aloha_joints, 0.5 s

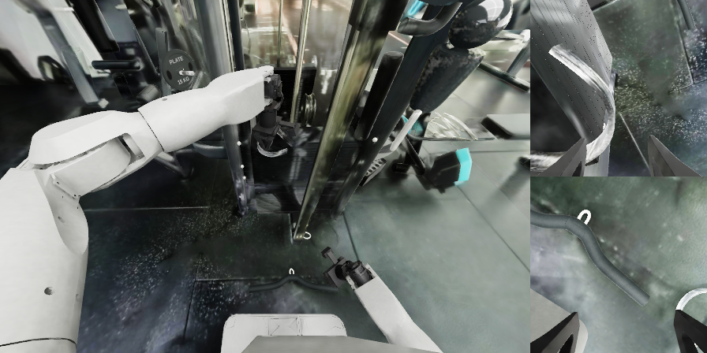R joints 21 -23 14 97 12 -50 27, 341 -222 304, 25 16 -95, 57 -82 1, 71. L joints 84 30 -87 -79 -5 26 90, 667 60 775, -1 0 -100, -92 39 1, 46. Torso joints -564. Base. Camera 158 63 1213, 63 1 -78, 0 -100 -2
[1.468, 0.521, -1.513, -1.383, -0.093, 0.458, 1.570, 0.51, 0.366, -0.398, 0.242, 1.693, 0.203, -0.865, 0.468, 0.79, -0.564, 0.000, 0.000, 0.000]

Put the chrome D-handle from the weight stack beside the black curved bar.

[1.448, 0.522, -1.587, -1.381, -0.046, 0.458, 1.478, 0.51, 0.366, -0.398, 0.242, 1.693, 0.203, -0.865, 0.468, 0.80, -0.564, 0.000, 0.000, 0.000]
